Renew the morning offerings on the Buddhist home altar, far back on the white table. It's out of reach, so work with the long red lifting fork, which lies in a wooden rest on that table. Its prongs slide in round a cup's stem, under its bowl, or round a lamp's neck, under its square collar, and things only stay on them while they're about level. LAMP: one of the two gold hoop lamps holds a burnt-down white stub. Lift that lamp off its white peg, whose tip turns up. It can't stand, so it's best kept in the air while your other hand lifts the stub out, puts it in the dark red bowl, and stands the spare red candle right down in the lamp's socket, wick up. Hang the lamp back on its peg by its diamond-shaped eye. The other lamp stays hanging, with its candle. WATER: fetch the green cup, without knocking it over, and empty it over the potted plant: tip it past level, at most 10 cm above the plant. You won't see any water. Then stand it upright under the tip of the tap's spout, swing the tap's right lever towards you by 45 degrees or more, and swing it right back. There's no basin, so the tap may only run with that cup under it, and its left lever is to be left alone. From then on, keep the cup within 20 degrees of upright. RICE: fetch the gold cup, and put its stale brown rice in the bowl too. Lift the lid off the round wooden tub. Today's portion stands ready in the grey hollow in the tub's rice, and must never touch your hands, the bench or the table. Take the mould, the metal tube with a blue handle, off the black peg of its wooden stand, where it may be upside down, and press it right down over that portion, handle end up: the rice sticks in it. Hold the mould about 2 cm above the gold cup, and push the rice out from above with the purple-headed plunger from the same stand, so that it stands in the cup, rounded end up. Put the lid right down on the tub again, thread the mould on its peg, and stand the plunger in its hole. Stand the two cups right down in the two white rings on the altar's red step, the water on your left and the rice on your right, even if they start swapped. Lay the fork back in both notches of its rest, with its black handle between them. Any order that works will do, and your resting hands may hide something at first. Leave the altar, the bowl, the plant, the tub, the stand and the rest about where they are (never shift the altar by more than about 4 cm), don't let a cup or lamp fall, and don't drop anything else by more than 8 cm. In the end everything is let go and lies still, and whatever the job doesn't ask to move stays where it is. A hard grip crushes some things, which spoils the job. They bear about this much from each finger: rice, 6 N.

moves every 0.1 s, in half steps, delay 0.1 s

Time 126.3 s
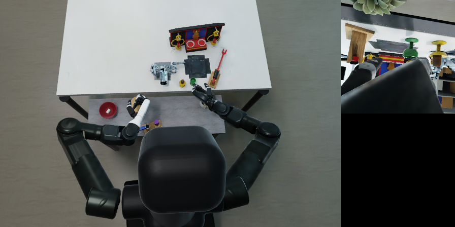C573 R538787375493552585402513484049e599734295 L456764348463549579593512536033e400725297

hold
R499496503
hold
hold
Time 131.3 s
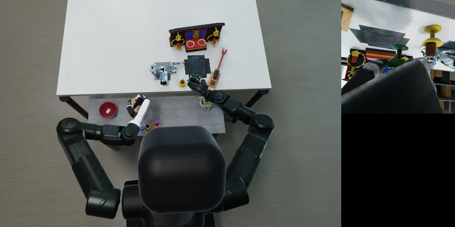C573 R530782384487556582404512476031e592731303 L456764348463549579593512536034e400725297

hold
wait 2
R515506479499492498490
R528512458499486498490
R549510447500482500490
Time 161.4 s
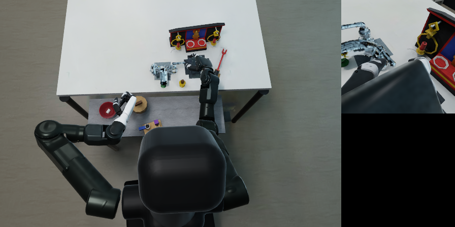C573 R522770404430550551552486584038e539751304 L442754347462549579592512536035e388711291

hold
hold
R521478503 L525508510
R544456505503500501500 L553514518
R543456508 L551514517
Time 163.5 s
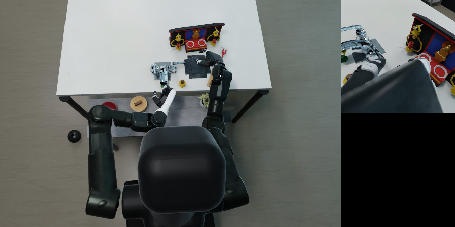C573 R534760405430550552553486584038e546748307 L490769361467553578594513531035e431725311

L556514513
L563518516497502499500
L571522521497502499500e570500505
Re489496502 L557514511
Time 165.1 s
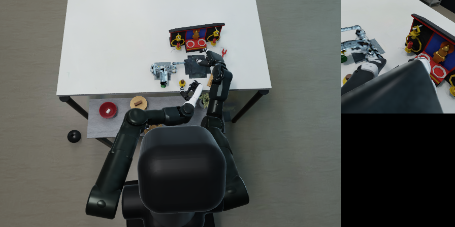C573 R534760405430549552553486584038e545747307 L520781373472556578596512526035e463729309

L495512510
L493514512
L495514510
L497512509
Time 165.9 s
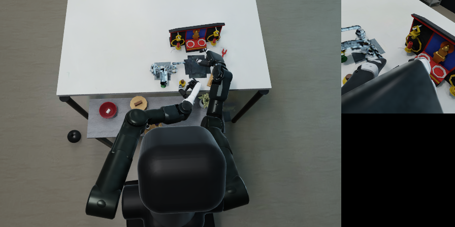C573 R534760405430549552553486584038e545747307 L519783376472556578596512526035e464730309

hold
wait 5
L495506508
L489512517498498501500
L485518521
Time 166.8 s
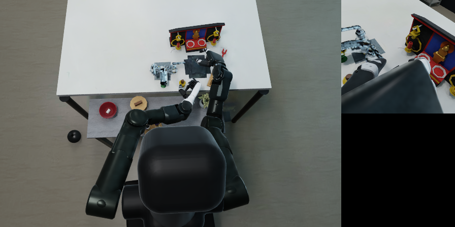C573 R534760405430549552553486584038e545747307 L518784378472556578596512526035e464731308

L486520523
L490522521
L490522521
L494514513500500500495
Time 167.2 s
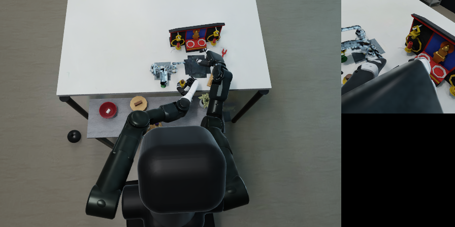C573 R534760405430549552553486584038e545747307 L516788382471557577596512527035e466732307

L498506504500500500495
L500500500500500500495
L500500500500500500495
L500500500500500500495
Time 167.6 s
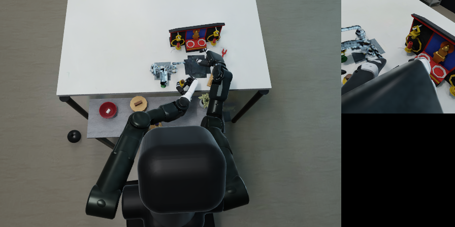C573 R534760405430549552553486584038e545747307 L516789383471557577596512527030e466733307

hold
hold
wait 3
L500500500500500500495
L500500500500500500495
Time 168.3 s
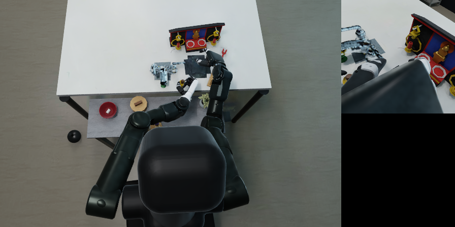C573 R534760405430549552553486584038e545747307 L516789383471557577596512527024e466733307

L500500500500500500495
L500500500500500500495
L500500500500500500495
hold
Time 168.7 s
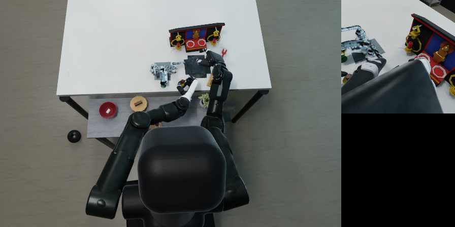C573 R534760405430549552553486584038e545747307 L516789383471557577596512527016e466733307

hold
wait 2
L497480502
L494460502498498501500
L495450503
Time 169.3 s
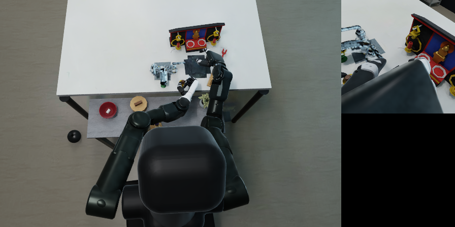C573 R534760405430549552553486584038e545747307 L517788381472558577596512525016e466731308

L494442509
L495462508
L498482504
L497496502
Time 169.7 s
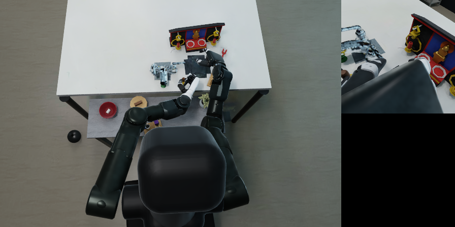C573 R534760405430549552553486584038e545747307 L517781382472557577596512526016e464728310

L496498501
L496498501
L494498502
L497498502
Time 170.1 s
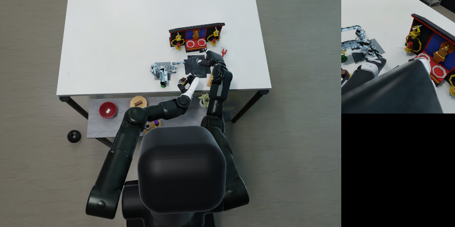C573 R534760405430549552553486584038e545747307 L517781382471557577596513526016e463727310

hold
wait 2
L473490491496500498500
L446482483493500497500
L447482492
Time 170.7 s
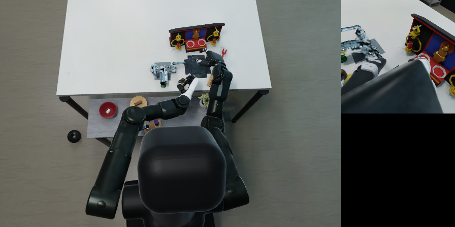C573 R534760405430549552553486584038e545747307 L513779379473560575596512525016e458726311

L442486492494498499500
L436488482491500497500
L431488475491502497500
L440490489e439472506
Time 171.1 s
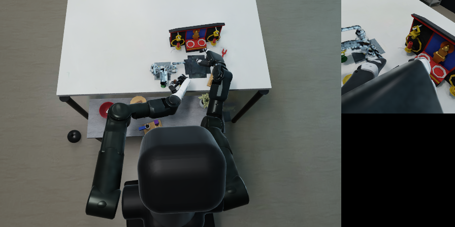C573 R534760405430549552553486584038e545747307 L503776376474564572596512524016e445723313

L437496488493498497500e440470503
L434492483493500497500
L428492478492502495500
L444496487495500496500
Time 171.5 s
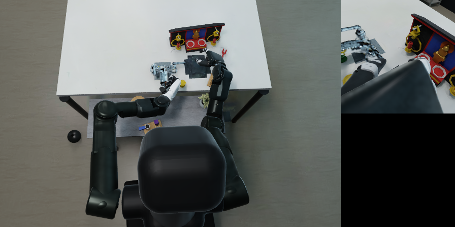C573 R534760405430549552553486584038e545747307 L491775373475568569596511524016e433718313

L442502485493500497500
L436506479491500497500
L430506474490500495500
L441506483493498497500
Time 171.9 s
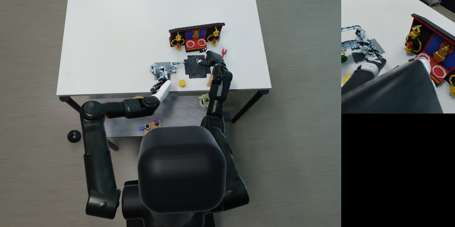C573 R534760405430549552553486584038e545747307 L480774370477572566597510523016e421715311

L440510484493498497500e450482485
L437514477491500497500e444478479
L428514473489502498500
L441506486493498497500
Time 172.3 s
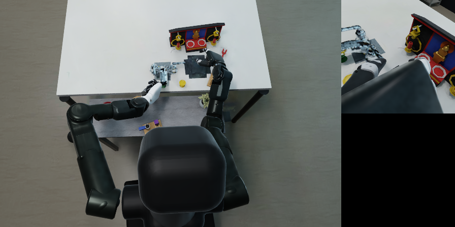C573 R534760405430549552553486584038e545747307 L469776366479576562597510522016e411712307

L440510484493498497500
L436518475491500497500
L427524469489500498500
L436520479491498501500
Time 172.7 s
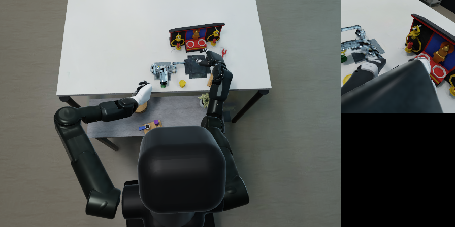C573 R534760405430549552553486584038e545747307 L458777363480579558597508522016e401710302

L439520480493498500500
L435520478491500497500
L426526472489500498500
L435520481493498500500
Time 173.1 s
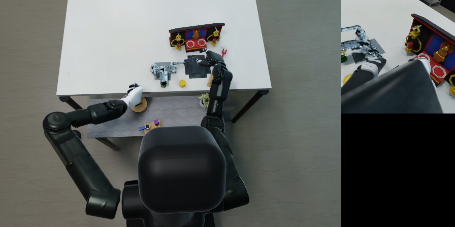C573 R534760405430549552553486584039e545747307 L447780359482582554597508521016e394708297

L437522481493498500500e472484475
L435528478492500498500e471484474
L427530476492500498500
L441518486494496499500
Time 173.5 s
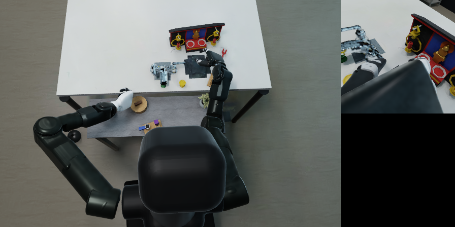C573 R534760405430549552553486584039e545747307 L436784355483586549598508520016e388706291

L441524483494498499500
L441534479492500498500
L430542474489498498500
L444530479493498500500
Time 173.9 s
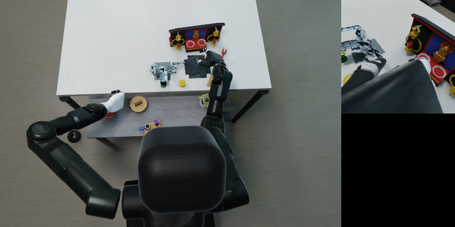C573 R534760405430549552553486584039e545747307 L425789353485588545598506521016e384705287

L446536480493500500500
L451542480493500497500
L451546480494498499500
L467548483
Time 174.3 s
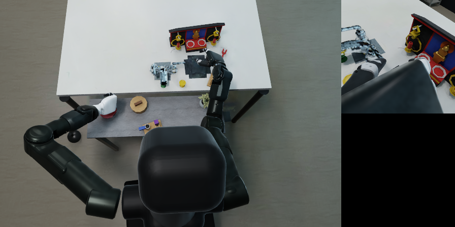C573 R534760405430549552553486584039e545747307 L416795350485590541598507521016e382707284

L486546490497500499500e509522506
L497542492e511522510
L506532494
L505524497
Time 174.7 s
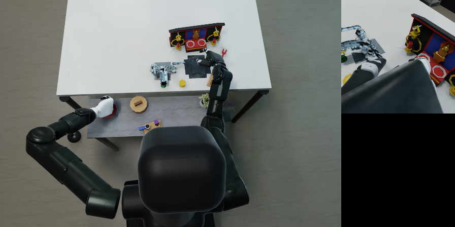C573 R534760405430549552553486584039e545747307 L412801349484590541597508522016e382710284

L501524494
L503524493
L503524493
L504522495
